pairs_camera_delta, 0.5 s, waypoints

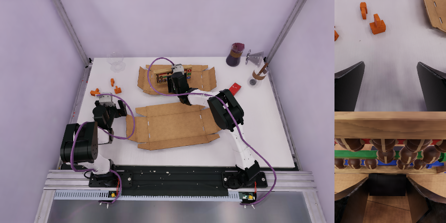R 48 -161 1166, -17 -54 83, 98 -19 7, 56. L -270 -39 1056, 8 -75 66, 99 -1 -12, 85. Camera 966, -2 -49 -87

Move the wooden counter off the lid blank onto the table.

R: position x=+4 y=-17 z=-40 rotation rx=+0.1 ry=-0.2 rz=+0.1 grip=-22 | L: position x=+0 y=+0 z=+0
